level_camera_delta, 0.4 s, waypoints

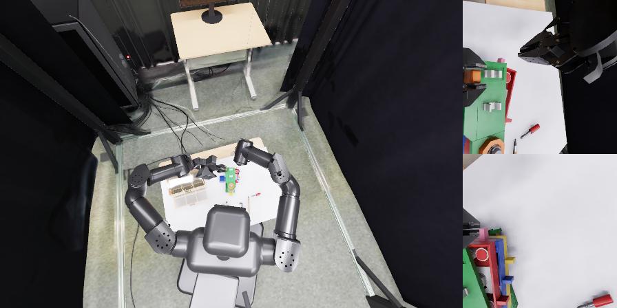R 72 1164 412, -12 98 -16, -24 -18 -95, 0. L -22 1165 372, 84 54 1, 1 0 -100, 16. Camera 1294, 2 92 38, 100 -2 0

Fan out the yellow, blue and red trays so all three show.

R469545506502500500500 L500500500500500500484
